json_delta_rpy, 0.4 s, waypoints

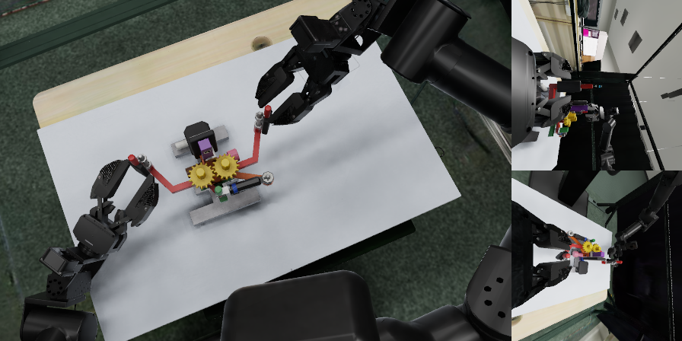R 450 -129 202, -10 73 -68, 99 12 -2, 26. L 449 135 148, 54 -80 27, -83 -56 2, 43. Camera 131 40 1046, 25 -12 -96, -39 -92 1

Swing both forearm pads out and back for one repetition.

{"right": {"position": {"x": 4.7, "y": -23.9, "z": 23.5}, "rotation": {"roll": -0.3, "pitch": -0.5, "yaw": -0.5}, "grip": 0.32}, "left": {"position": {"x": -16.8, "y": 28.2, "z": 2.9}, "rotation": {"roll": 0.1, "pitch": -0.4, "yaw": -0.6}, "grip": 0.54}}
